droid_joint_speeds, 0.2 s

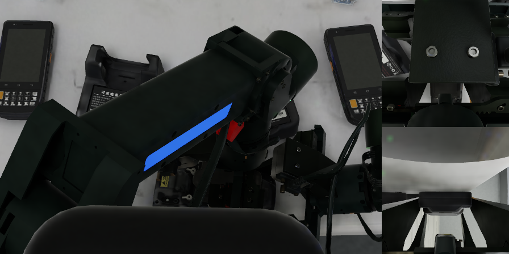R joints 5 136 61 8 -61 -65, 375 -67 16, 12 89 -45, -99 13 -1, 68. L joints -37 144 115 -61 0 -121, 381 -45 43, 0 -2 -100, -99 12 0, 55. Camera -9 4 849, 50 1 -87, 2 -100 0

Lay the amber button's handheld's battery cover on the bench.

[0.00, 0.00, 0.00, 0.00, 0.00, 0.00, 0.67, -0.01, -0.02, 0.11, -0.12, 0.01, -0.01, 0.83]
